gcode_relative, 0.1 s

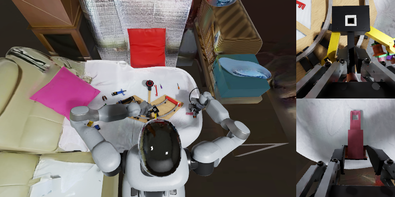R 467 -396 61, 0 5 -100, 97 -26 -1, 39. L 443 9 154, 26 -43 -86, -86 -50 -1, 12. Camera -80 34 1396, 47 -1 -88, -2 -100 -1

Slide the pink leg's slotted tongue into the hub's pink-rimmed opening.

T1 G91 G1 X0.6 Y0.4 Z-2.7 A0.0 B0.0 C0.0 S40.2
T2 G91 G1 X0.0 Y0.0 Z0.0 A0.0 B0.0 C0.0 S0.0
